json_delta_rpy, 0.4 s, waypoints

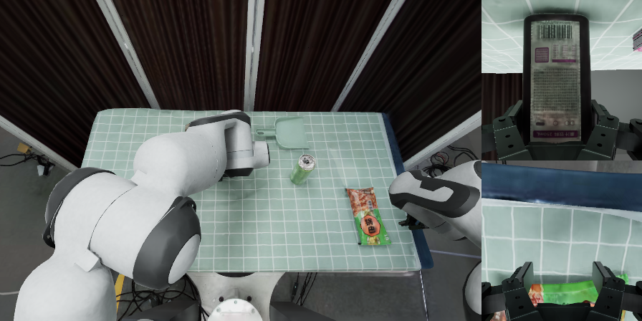R 386 -538 69, -1 0 -100, -99 -10 1, 59. L 522 212 92, -1 95 -30, -100 -1 0, 59. Camera 183 -11 888, 41 -1 -91, 2 -100 2

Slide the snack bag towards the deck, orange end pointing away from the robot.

{"right": {"position": {"x": 3.7, "y": -0.5, "z": -21.0}, "rotation": {"roll": -0.1, "pitch": -0.6, "yaw": 1.0}, "grip": 0.99}, "left": {"position": {"x": 0.3, "y": -1.0, "z": -1.4}, "rotation": {"roll": -0.5, "pitch": 0.1, "yaw": 0.0}, "grip": 1.00}}
